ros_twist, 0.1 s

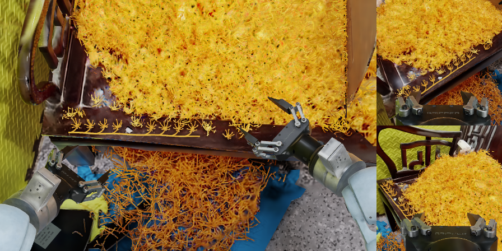R 463 -136 137, 74 49 -46, 59 -80 9, 83. L 426 195 132, 52 -43 -74, -72 -68 -12, 77. Camera 114 58 1286, 29 -5 -96, -17 -99 0

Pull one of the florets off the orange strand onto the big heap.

right_twist: {linear: {x: 0.022, y: 0.104, z: -0.037}, angular: {x: -0.09, y: 0.09, z: 0.27}}
right_gripper: {position: 0.077}
left_twist: {linear: {x: 0.063, y: -0.048, z: -0.034}, angular: {x: 0.13, y: 0.10, z: -0.34}}
left_gripper: {position: 0.069}
